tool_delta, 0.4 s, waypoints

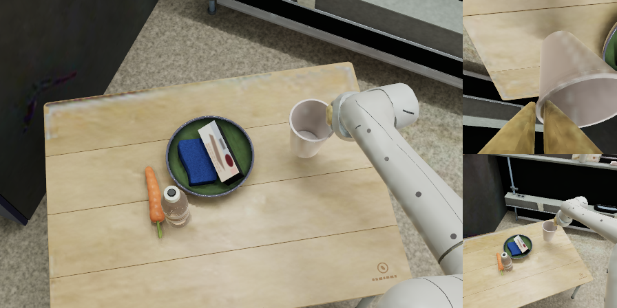R 218 1127 573, -15 89 44, -99 -11 -10, 10. Camera 1317, 0 92 40, 100 0 0

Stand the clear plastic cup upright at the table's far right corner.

R439431552507498516493
